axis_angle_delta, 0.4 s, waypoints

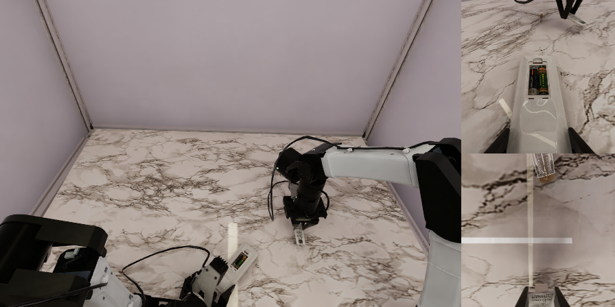R 276 -197 38, -2 -2 -100, 1 -100 2, 22. L 130 9 14, 71 -59 -38, -64 -77 0, 51. Camera -148 15 663, 76 -2 -65, 0 -100 4

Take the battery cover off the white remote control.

right position: 0.6 -0.1 -2.0; rotation: 0.19 -0.16 0.97 1.2; gripper: 1.6
left position: -0.2 0.8 -0.9; rotation: 0.98 0.00 -0.20 2.5; gripper: 2.8
